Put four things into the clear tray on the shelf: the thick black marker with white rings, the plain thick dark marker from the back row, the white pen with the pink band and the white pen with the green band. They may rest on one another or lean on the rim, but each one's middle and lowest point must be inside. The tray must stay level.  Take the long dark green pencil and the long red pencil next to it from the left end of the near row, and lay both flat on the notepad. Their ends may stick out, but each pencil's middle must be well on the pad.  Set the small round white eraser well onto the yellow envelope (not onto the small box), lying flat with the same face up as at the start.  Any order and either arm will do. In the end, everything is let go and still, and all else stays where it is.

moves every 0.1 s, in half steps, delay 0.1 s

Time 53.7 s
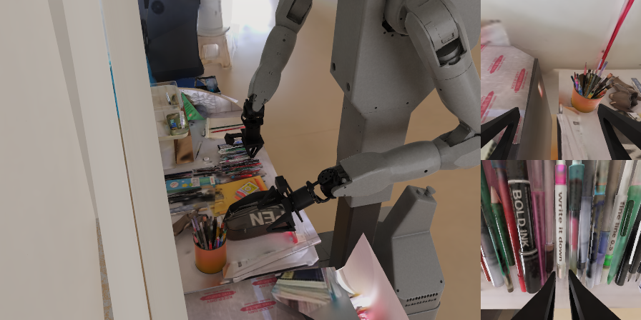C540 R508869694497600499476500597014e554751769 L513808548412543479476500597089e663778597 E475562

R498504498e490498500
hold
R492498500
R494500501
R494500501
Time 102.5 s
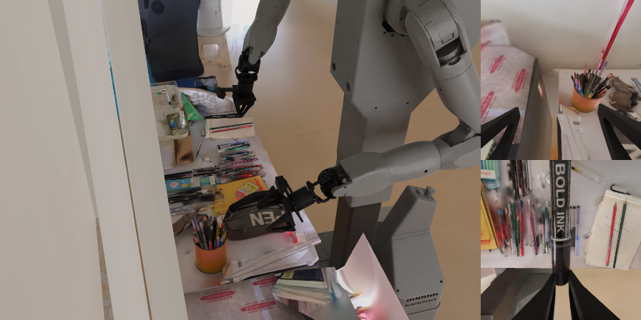C540 R496827708484599495475501597014e549717790 L513808548412543478476500597089e663778597 E475562

R440454550
R441464544
R436472539
R432480538
R429482542502502500500
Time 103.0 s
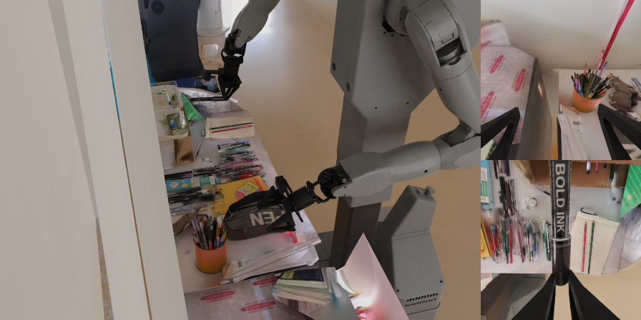C540 R482818719483598495474501597014e551709793 L513808548412543478476500597089e663778597 E475562

R428488538
R425492533500502498500
R426496528
R427496524500500498500
R426496527502500498500
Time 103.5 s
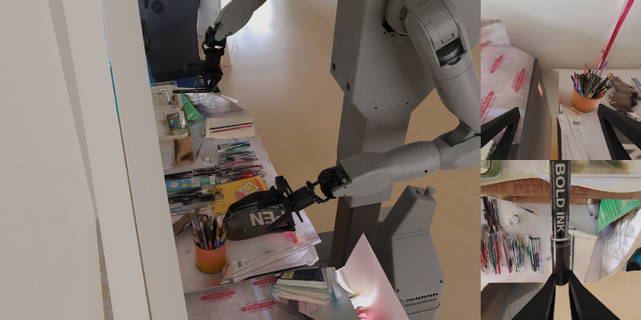C540 R466816729485599496476500597014e547709791 L513808548412543478476500597089e663778597 E475562

R424496529
R424494527500502500500
R426496527500502498500
R426496528
R425496525500502498500
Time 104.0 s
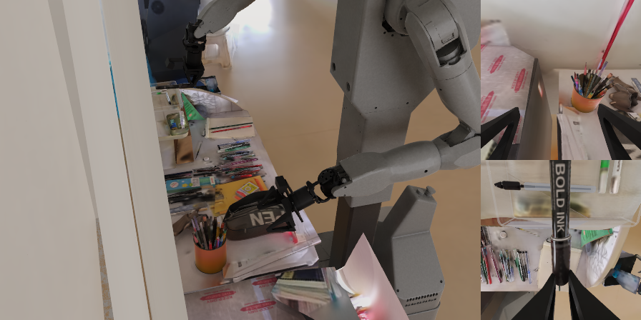C540 R449815737488599497476500597014e540712786 L513808548412543478476500597089e663778597 E475562

R432498519
R439498514e456490470
R451496507500500500500
R458490504
R457488498
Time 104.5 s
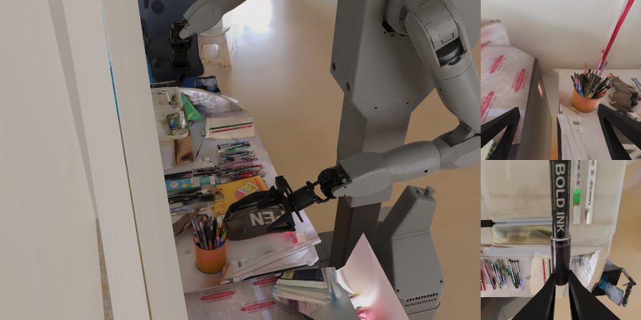C540 R438817743491600498477500597014e532713780 L513808548412543478476500597089e663778597 E475562

R466496490
R475506497
R482510493e481498483
R485508495e481496485
R475498495
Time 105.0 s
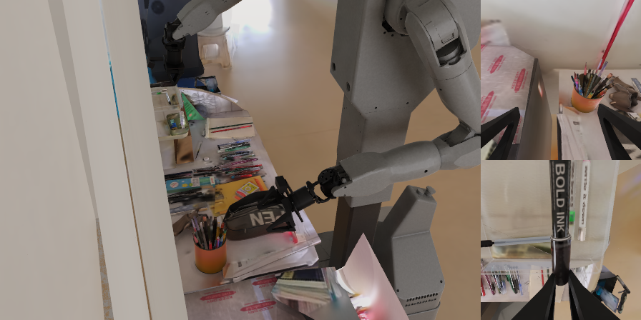C540 R433818743492600499476499597014e528713777 L513808548412543478476500597089e663778597 E475562

R468492490
R476498492
R489502496
R493500497
R496500499
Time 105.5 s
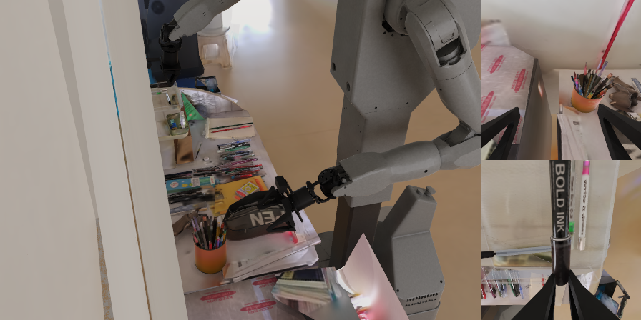C540 R430818742491600498477500597014e525713774 L513808548412543478476500597089e663778597 E475562

R496500499
R496500499
R496500499
R496500499
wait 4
R500512500
R500522500
R502528500
R504526497
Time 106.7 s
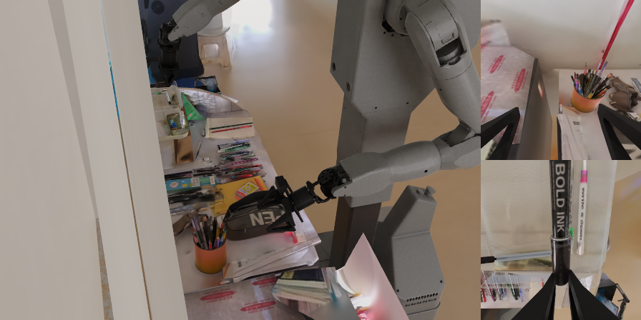C540 R427818741489599497477500597014e524713773 L513808548412543478476500597089e663778597 E475562

R508528500
R507526503
R505524503
R506524501
R508520500
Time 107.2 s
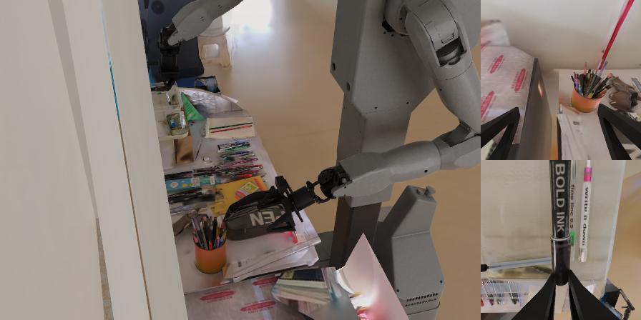C540 R427822741489599497477500597014e524715772 L513808548412543478476500597089e663778597 E475562

R508514500502500498514
R506510501502500498507
R504508501
R505506503
R505506503
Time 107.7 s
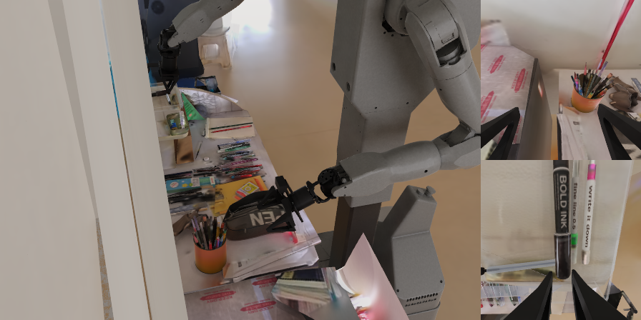C540 R427823741489599497477500597021e523716771 L513808548412543478476500597089e663778597 E475562

R505506503
R504506501
R504506501
R504504501
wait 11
R500476500499498504500
R500450500497498507500
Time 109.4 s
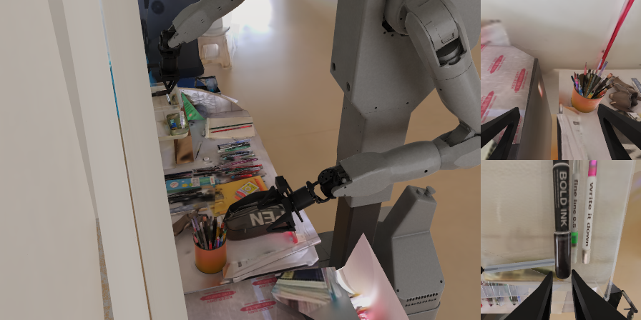C540 R428824741490599498476500597021e524715772 L513808548412543478476500597089e663778597 E475562

R524448499495500515508
R541454500495502525508
R551476498494500520505
R565502502495500517500
R569510501496500521500
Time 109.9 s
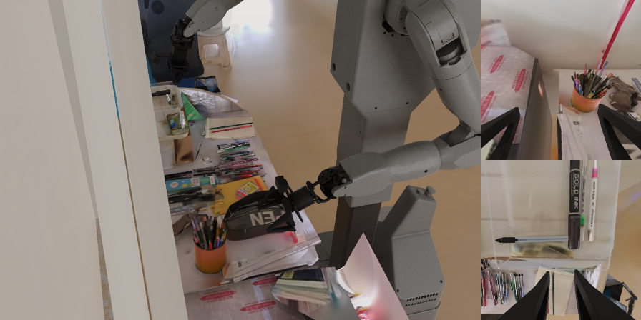C540 R435813739475597494475499597028e535709784 L513808548412543478476500597089e663778597 E475562

R579508487492498522500
R578508495494500522500
R575506498495502525500
R570504495494500523500e559490533
R570514483492500524500e552498525
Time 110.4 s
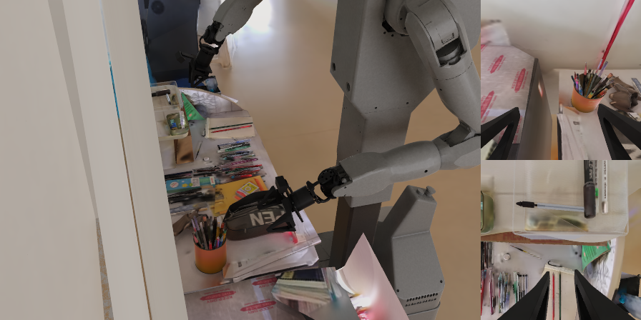C540 R453814735455589488475500597028e549704794 L513808548412543478476500597089e663778597 E475562

R572524480492500530500e545502520
R571526476493500526500e536504516
R571546466496498511500
R552552462
R526542456499500504500
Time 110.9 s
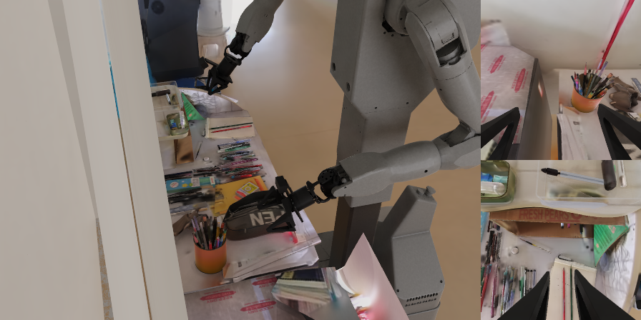C540 R468821730442580486475499597028e556706797 L513808548412543478476500597089e663778597 E475562

R511544441497500505500
R511554441
R509562441
R505562444
R503560442
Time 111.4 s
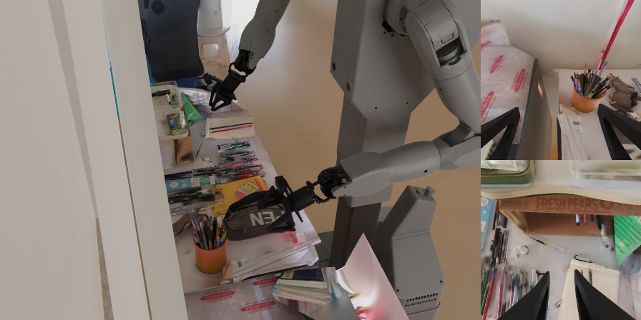C540 R470831718440579485475499597028e551716791 L513808548412543479476500597089e663778597 E475562

R501558441e487566464
R503558440e490566461
R510566445
R514570446
R507564444
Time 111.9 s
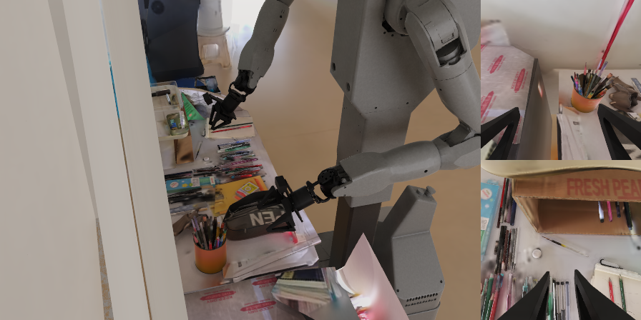C540 R470845705440579485475499597028e547730782 L513808548412543479476500597089e663778597 E475562

R503560442
R502552449
R496546458
R488542468
R486528482
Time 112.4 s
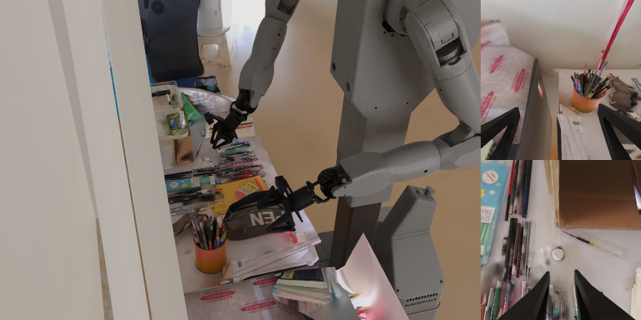C540 R471857694441579485475500597028e544741772 L513808548412543479476500597089e663778597 E475562

R485522487e502524481
R482520491e503522483
R484526499
R491516496
R492510491
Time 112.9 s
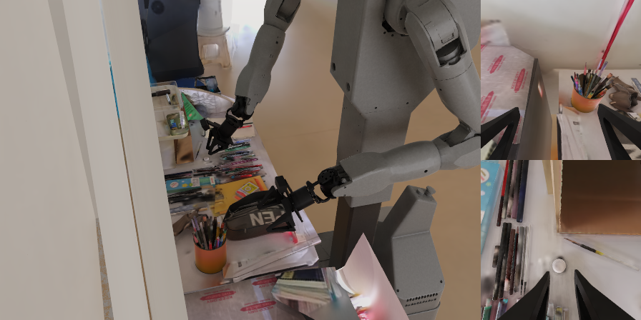C540 R467862692440578485476499597028e543745767 L513808548412543479476500597089e663778597 E475562

R489510496
R485514497
R485514495
R484512493
R489508494
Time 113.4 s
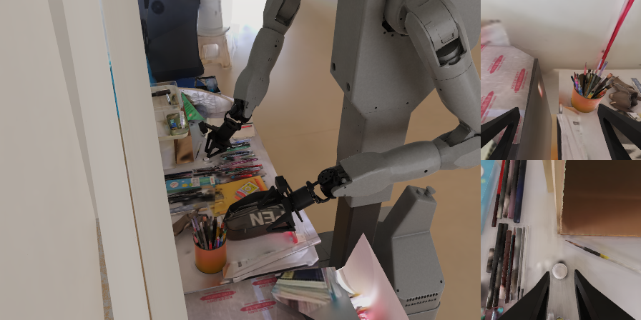C540 R466865692440579485475499597028e542747765 L513808548412543479476500597089e663778597 E475562

R493504495
R493502497
R494502499
R494500499
R496500499
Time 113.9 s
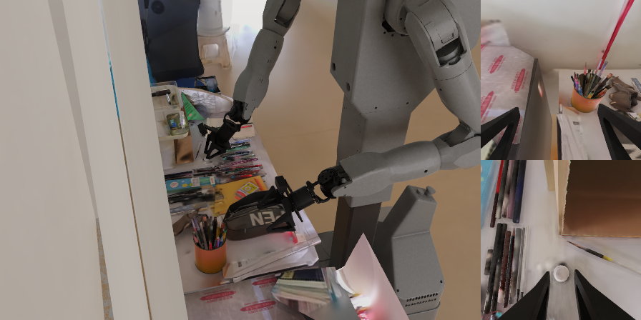C540 R465866691440579485475499597028e542748764 L513808548412543479476500597089e663778597 E475562

R496500499
R496500499
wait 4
R500508498
R498514498
R499518496
R501516496
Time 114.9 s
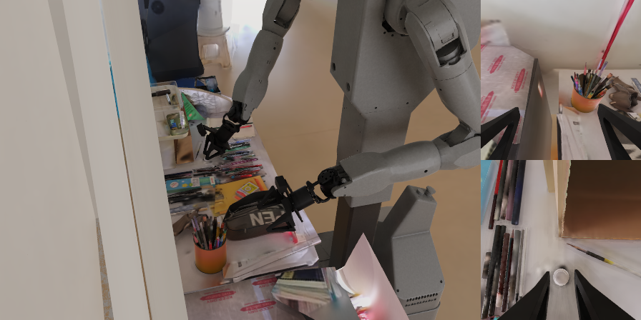C540 R464867691440579485475499597028e542749763 L513808548412543479476500597089e663778597 E475562

R502510498
R502506500
R502504502
R502504502
R502504502
R502504502
hold
R502504502
R505508503
R505506503500498500495
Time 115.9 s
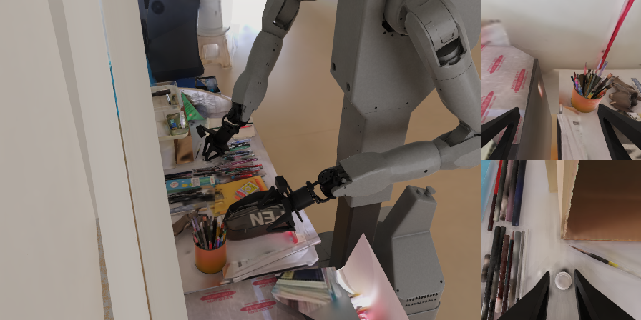C540 R464868690440578485475500597028e542749762 L513808548412543479476500597089e663778597 E475562

R503506504500498500495
R504506501500500500495
R502506502500500500495
R502506502500500498495
R503504504500500498495
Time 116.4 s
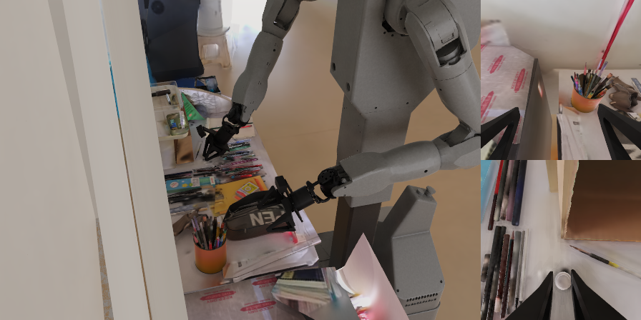C540 R464868690440578484475500597019e542749762 L513808548412543479476500597089e663778597 E475562

R502504502500500500495
R502504500500500500495
R504504499500500498495
R502504502500500500495
R500504500500500500507
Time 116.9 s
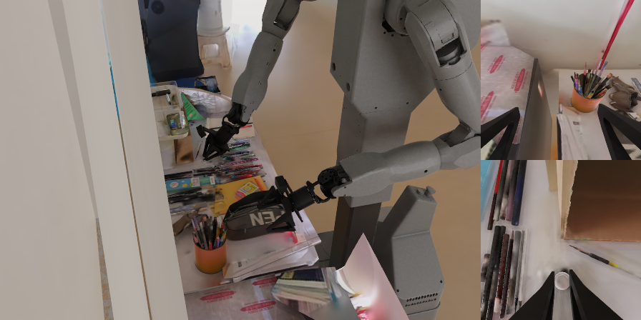C540 R464869690440578484475500597016e542749762 L513808548412543479476500597089e663778597 E475562

R502504500
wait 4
R502496500
R500488500
R513462502
R520440508
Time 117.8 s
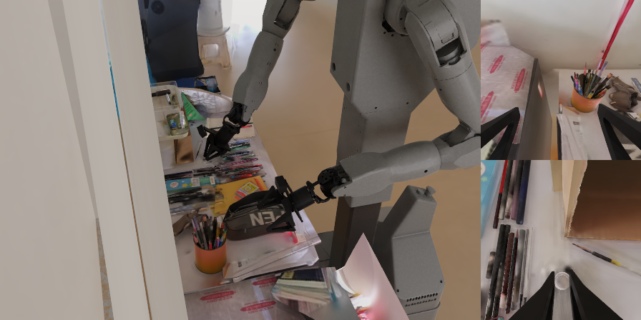C540 R465867689440578483474501597016e542749763 L513808548412543479476500597089e663778597 E475562

R510454510
R496482511
R491498508
R493498497
R493498495
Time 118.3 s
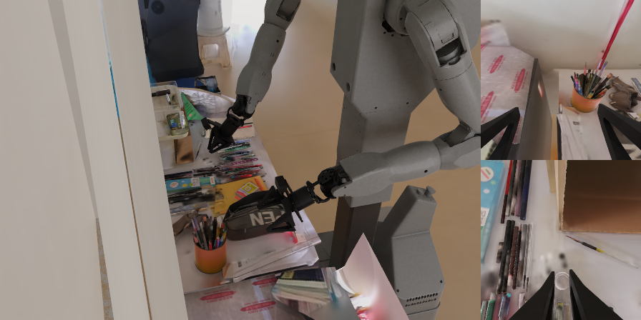C540 R469861692440579484474500597016e543744768 L513808548412543479476500597089e663778597 E475562

R493498495
R493498497
R496498499
hold
hold
hold
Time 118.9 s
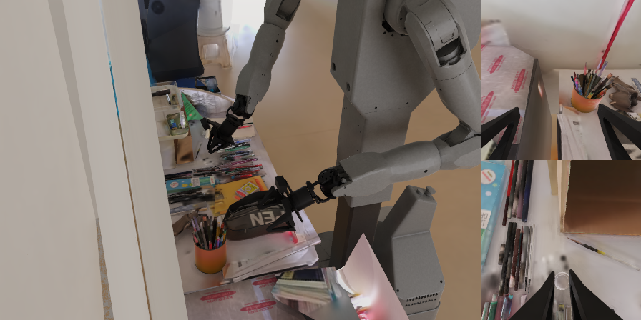C540 R468861692440579484474500597016e543745768 L513808548412543479476500597089e663778597 E475562

R510500476
R519500450
R530500423
R534500414
R535500420
R533500426
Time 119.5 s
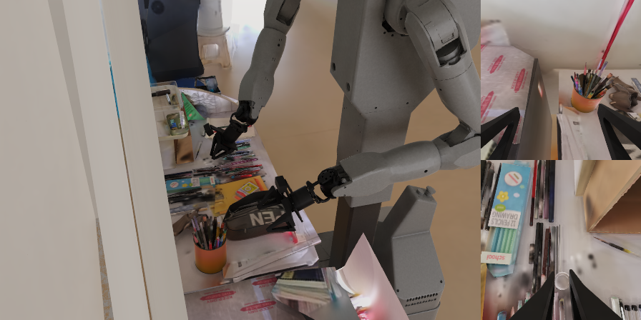C540 R472859679440578485475500597016e542748763 L513808548412543479476500597089e663778597 E475562

R533502426e510538468
R536502424e514540465
R546508422
R546508424
R539506427
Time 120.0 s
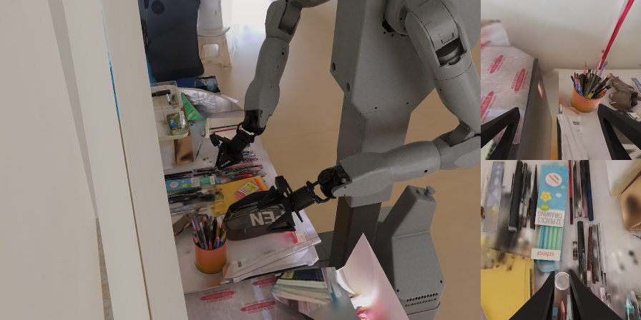C540 R478858662439578485476500597016e543755755 L513808548412543479476500597089e663778597 E475562

R528510435
R522514447e516534464
R518516466e517530474
R520524478
R517524480
